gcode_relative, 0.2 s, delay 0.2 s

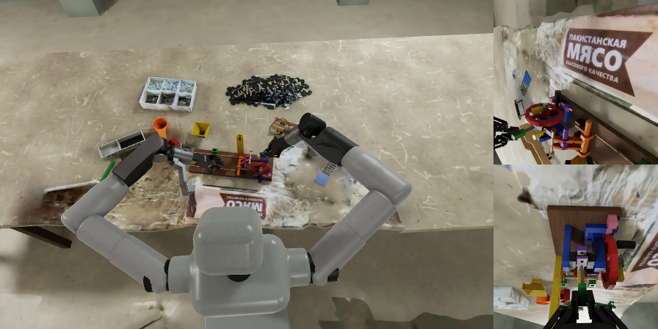R 477 -126 143, 11 57 -82, -98 17 -2, 10. L 436 72 128, 9 -75 -65, -3 65 -76, 19. Camera -122 -22 1145, 48 -1 -88, -5 -100 -1

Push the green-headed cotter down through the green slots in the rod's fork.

T1 G91 G1 X0.0 Y-0.4 Z-2.8 A0.0 B0.0 C0.0 S0.0
T2 G91 G1 X0.0 Y0.0 Z0.0 A0.0 B0.0 C0.0 S18.3
